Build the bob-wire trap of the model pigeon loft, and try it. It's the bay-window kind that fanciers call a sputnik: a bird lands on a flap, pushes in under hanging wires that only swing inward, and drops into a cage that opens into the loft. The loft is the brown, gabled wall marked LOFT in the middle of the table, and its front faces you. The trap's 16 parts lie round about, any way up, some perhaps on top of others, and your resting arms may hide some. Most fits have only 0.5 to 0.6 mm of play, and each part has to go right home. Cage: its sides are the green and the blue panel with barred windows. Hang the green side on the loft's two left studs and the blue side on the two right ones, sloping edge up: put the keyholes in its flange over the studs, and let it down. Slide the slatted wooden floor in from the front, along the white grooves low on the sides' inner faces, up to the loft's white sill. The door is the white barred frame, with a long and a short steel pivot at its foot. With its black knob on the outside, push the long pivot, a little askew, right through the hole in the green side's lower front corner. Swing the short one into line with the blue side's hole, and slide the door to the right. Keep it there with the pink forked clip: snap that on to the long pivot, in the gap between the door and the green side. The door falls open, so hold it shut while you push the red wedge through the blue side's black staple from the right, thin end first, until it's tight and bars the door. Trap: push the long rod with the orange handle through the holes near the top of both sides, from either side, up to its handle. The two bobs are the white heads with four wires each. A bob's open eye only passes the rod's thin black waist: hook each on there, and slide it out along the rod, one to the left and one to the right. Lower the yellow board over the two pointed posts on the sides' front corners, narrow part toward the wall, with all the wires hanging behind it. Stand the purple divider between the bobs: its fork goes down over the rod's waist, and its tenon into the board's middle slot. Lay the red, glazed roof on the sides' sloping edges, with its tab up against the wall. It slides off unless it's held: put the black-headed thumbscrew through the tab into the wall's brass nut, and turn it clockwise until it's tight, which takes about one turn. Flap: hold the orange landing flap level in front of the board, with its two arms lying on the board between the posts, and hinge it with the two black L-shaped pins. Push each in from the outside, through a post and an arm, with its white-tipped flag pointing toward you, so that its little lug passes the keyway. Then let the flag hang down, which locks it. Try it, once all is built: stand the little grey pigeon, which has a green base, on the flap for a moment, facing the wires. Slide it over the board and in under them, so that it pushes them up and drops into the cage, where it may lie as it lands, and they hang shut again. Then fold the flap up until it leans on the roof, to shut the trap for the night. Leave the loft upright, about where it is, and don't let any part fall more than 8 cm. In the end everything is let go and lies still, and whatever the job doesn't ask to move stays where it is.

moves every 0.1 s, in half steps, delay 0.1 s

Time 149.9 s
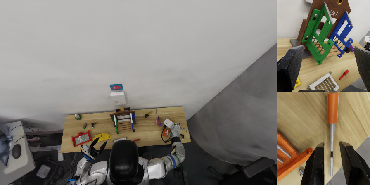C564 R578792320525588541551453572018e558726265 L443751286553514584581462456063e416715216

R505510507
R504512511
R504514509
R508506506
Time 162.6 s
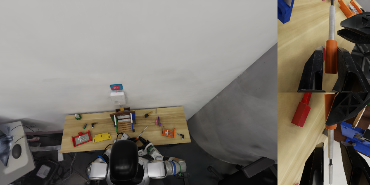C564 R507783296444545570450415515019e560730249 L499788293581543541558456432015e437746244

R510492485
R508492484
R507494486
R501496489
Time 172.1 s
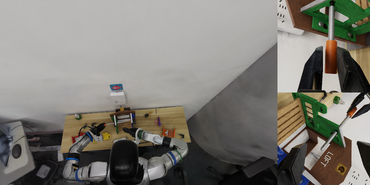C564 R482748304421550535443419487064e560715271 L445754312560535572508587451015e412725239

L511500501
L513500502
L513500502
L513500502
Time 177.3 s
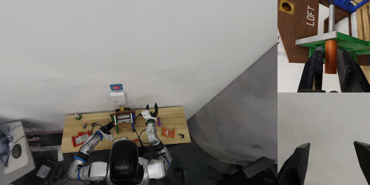C564 R532739343519511598584446489056e540742260 L460754314558537573507587450015e416731240

R617564485475570555500
R610560476477570556500
R591560469481566560500
R586562462483566561500
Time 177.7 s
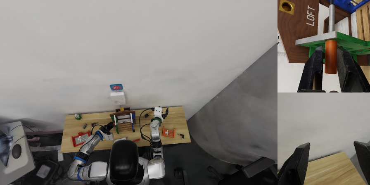C564 R552751339551536578586473456056e530743263 L460754314558537573507587450015e416731240

R570558459488564561500
R565554454490566560500
R550554449492566561500
R537552449494566562500
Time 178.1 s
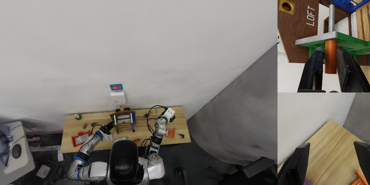C564 R565761330560563549564499423056e523740270 L460754314558537573507587450015e416731240

R520550445495566560500
R510548445493564559500
R495550437490564560500
R483550436489564559500
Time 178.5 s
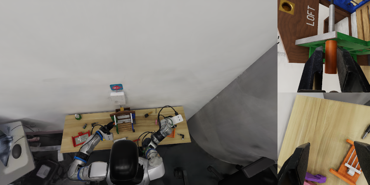C564 R567773316543589516517510402056e519734278 L460754314558537573507587450015e416731240

R471542441487558554500
R466530452487552549500
R468516466490536538500
R475504483494526526500
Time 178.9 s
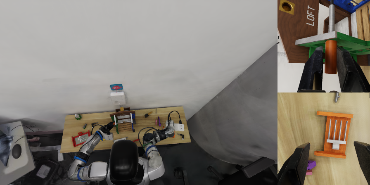C564 R561780306519598498485501401056e518730282 L460754314558537573507587450015e416731240

R488494501499510511500
R502486514
R507482521505496494500
R510478525506494492500
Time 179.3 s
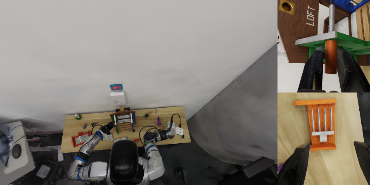C564 R558782303511599493478496402056e519729284 L459754314558537573507587450015e416731240

R510478525506494492500
R507482521505494494500
R506488514504496496500
R503494508
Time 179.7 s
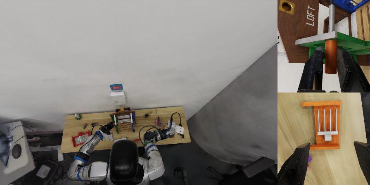C564 R559779305514599496480498402056e519728284 L459754314558537573507587450015e416731240

R503496504
hold
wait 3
R503524499
R505542498
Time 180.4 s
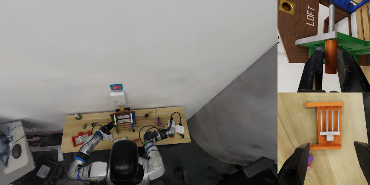C564 R560781306514599496481499402056e520729283 L459754314558537573507587450015e416731240

R506540496499498502500
R506536496
R507536495
R506538492
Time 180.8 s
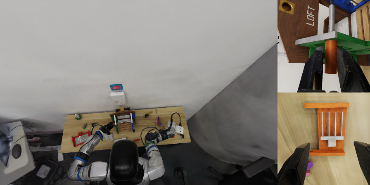C564 R560786306513599497482500402056e522731282 L459754314558537573507587450015e416731240

R506532492
R504524491
R504522491
R505522489
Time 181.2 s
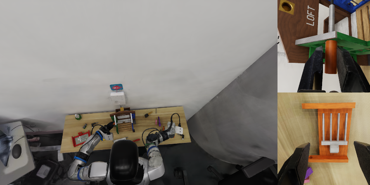C564 R561790307512599498482501402056e523732281 L459754314558537573507587450015e416731240

R506522487
R505524489
R505518489
R505512489
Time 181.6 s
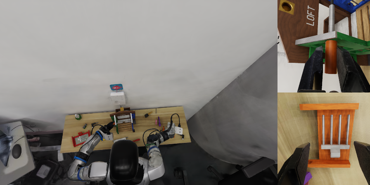C564 R561793307512599498482501402056e524733280 L459754314558537573507587450015e416731240

R502508487
R504506487
R504506487
R504506487
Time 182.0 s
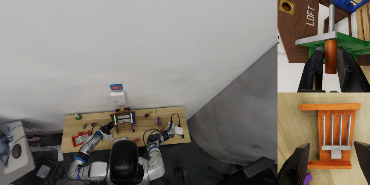C564 R561793306513599498482500402056e525733280 L459754314558537573507587450015e416731240

R503504490
R501502494
R500502496
hold
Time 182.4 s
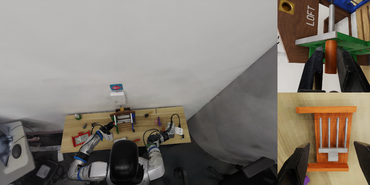C564 R562794305513599497482499402056e525733280 L459754314558537573507587450015e416731240

hold
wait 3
R500500500499500497500
R500502500
R501504498500500496500
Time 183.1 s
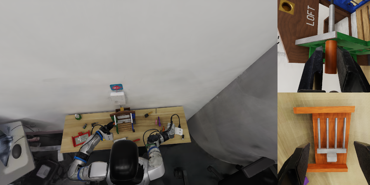C564 R561794305514599496481499402056e524734279 L459754314558537573507587450015e416731240

R503508499
R504510502
R504514502
R505514503
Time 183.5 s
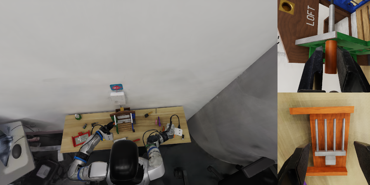C564 R562796304515599496481499402056e525734279 L459754314558537573507587450015e416731240

R505510503
R503504504
hold
hold
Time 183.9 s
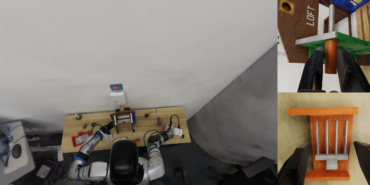C564 R562797305515599496481499402056e526734279 L459754314558537573507587450015e416731240

hold
hold
hold
hold
R500500500500500500460
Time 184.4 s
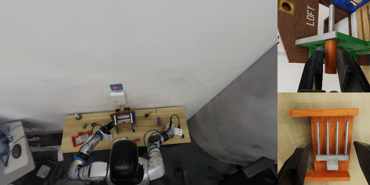C564 R562797305515599496482499402056e526734279 L459754314558537573507587450014e416731240

R500500500500500500460
R500500500500500500460
R500500500500500500460
R500500500500500500460
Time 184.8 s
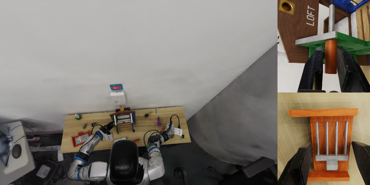C564 R562797305515599496482499402051e526734279 L459754314558537573507587450014e416731240

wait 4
R500498500
hold
R500498500500502500514
R498498499500500500506
hold
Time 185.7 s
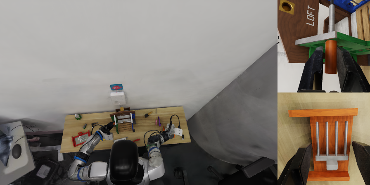C564 R563797305516599496481500402057e526734279 L459754314558537573507587450014e416731240

hold
R495500502
R496500503
hold
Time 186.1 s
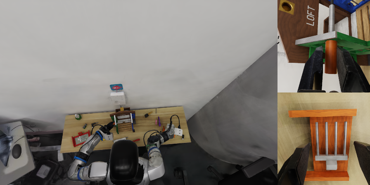C564 R562797305516599496481499402056e525734279 L459754314558537573507587450014e416731240

R496484503
R494468504501500503500
R495454502
R495450502500500504500
R493454501
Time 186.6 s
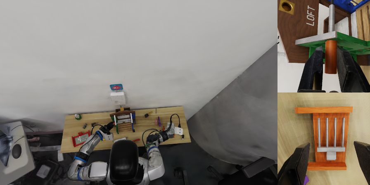C564 R561790305515599496482499402056e523732280 L459754314558537573507587450014e416731240

R493456501502500505500
R496474500
R497488501
hold
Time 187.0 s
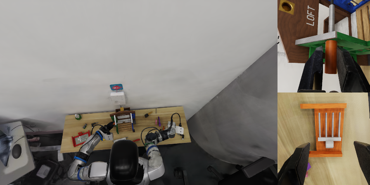C564 R561785305513599496482498402056e521731282 L459754314558537573507587450014e416731240

R500498504
R500498504
R500498504
R500498504
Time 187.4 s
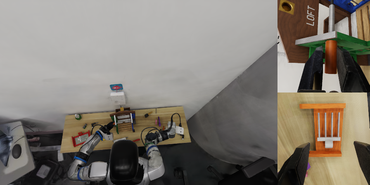C564 R561785305513599496482498402056e521731282 L459754314558537573507587450014e416731240

hold
hold
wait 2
R500486500499502497500
R498474499498502495500
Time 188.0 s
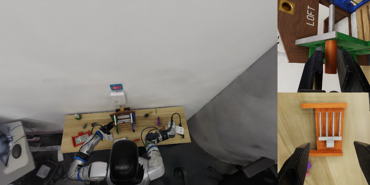C564 R560784306513599497482499402056e521730283 L459754314558537573507587450014e416731240

R495468497498502495500
R491470496
R495480497
R497492496
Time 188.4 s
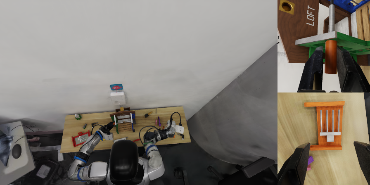C564 R560779306515599496481499402056e519729284 L459754314558537573507587450014e416731240

hold
hold
hold
R504524497
R508544497499496502500
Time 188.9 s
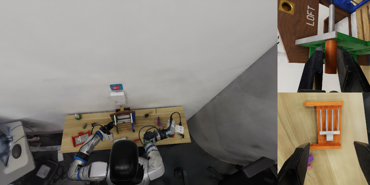C564 R559780305514599496481499402056e519729283 L459754314558537573507587450014e416731240

R507542499
R509534500
R507532499
R509534496497500501500
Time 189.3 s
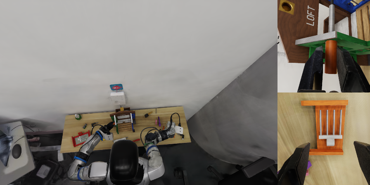C564 R560788306512599497483499402056e522731282 L459754314558537573507587450014e416731240

R509528496
R509524496
R507522495
R509520496
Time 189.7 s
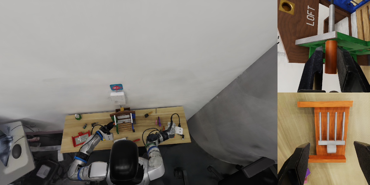C564 R560791306512599496483498402056e524732281 L459754314558537573507587450014e416731240

R507518495
R507518495
R508514493
R507510495
